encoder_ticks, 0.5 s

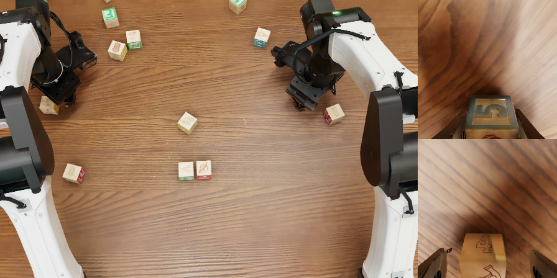R joints 7 130 100 -62 0 -38, 425 -194 26, -1 0 -100, 73 -69 0, 64. L joints 10 136 110 -65 -1 50, 445 326 19, -2 0 -100, -66 -75 1, 29. Camera 28 30 890, 33 -1 -94, -3 -100 0
2131,3523,3188,1343,2047,1611,64,2157,3597,3300,1305,2039,2615,29

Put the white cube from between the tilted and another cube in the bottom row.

2129,3526,3185,1338,2044,1613,64,2130,3519,3297,1228,2038,2625,18
